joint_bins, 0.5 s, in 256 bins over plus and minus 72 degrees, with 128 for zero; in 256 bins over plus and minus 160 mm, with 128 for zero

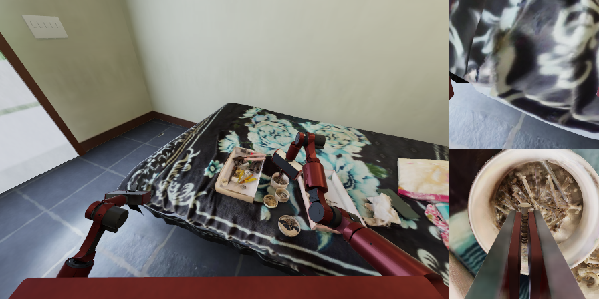R joints 153 -95 -69 -46 -19 97 45, 694 -327 67, 16 1 -99, -82 -55 -14, 4. L joints -88 -86 109 -125 13 76 -17, 576 421 71, 74 1 -67, -2 -100 -3, 92. Torso joints 386. Base. Camera 88 2 720, 79 0 -61, 0 -100 0

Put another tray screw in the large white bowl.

125 128 129 132 129 122 129 47 128 128 128 128 128 128 128 254 128 128 128 128
